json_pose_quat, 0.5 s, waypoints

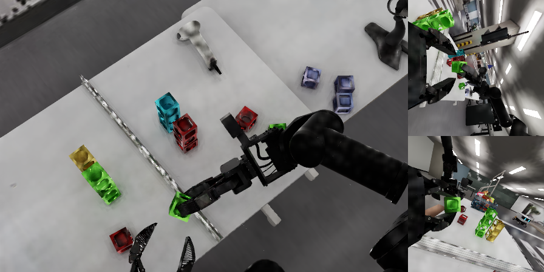R 353 -90 166, 20 95 -23, 42 -30 -86, 45. L 325 -35 166, 51 -86 -3, -84 -49 -25, 73. Camera 153 16 1167, 28 -23 -93, -64 -77 0
{"right": {"position": [0.353, -0.090, 0.166], "rotation": [0.582, -0.777, -0.110, -0.214], "gripper": 0.045}, "left": {"position": [0.325, -0.035, 0.166], "rotation": [0.266, 0.575, -0.430, 0.643], "gripper": 0.073}}

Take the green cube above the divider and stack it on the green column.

{"right": {"position": [0.352, -0.088, 0.166], "rotation": [0.585, -0.775, -0.108, -0.213], "gripper": 0.000}, "left": {"position": [0.344, -0.070, 0.164], "rotation": [0.267, 0.574, -0.432, 0.642], "gripper": 0.074}}
